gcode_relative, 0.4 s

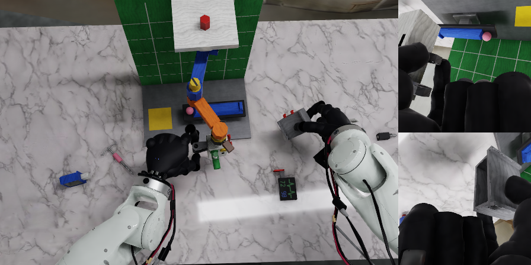R 486 -283 141, 28 80 -53, -54 59 60, 25, tips -15 -137 197, -4 -166 190, -30 -137 94, -13 -136 82, 2 -128 80. L 418 -23 160, 15 -75 -65, 99 16 4, 16, tips -27 154 183, -18 167 177, -29 139 86, -18 136 76, 1 130 70. Camera 165 -24 1124, 29 0 -96, -2 -100 0

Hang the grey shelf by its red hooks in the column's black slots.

T1 G91 G1 X-43.3 Y31.2 Z-3.8 A9.9 B2.8 C2.1 S0.0
T2 G91 G1 X0.0 Y0.0 Z0.0 A0.0 B0.0 C0.0 S0.0
